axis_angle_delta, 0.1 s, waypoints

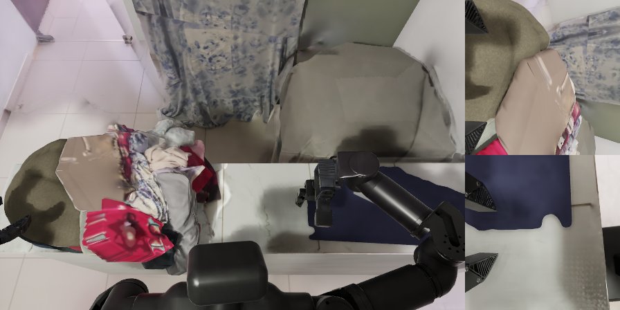R 351 -287 48, 0 0 -100, 9 100 0, 55. L 268 559 301, 70 -38 -60, -46 -89 2, 103. Camera 20 -28 1103, 45 1 -89, 0 -100 -1

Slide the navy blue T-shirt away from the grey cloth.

right position: -0.1 -0.3 -0.7; rotation: 0.12 -0.16 -0.98 0.1; gripper: 5.4
